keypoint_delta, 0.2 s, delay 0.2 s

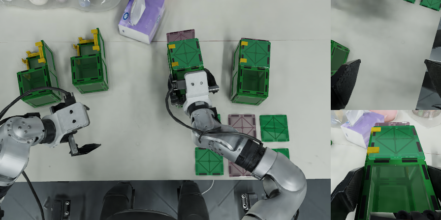R 59 751 273, -15 42 89, 99 -1 17, 81. L -167 709 132, 60 77 22, 35 -1 -94, 85. Camera 860, 0 97 24, 100 0 0

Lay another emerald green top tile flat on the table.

R521481457432503413365505488 L500500500502500496499500504
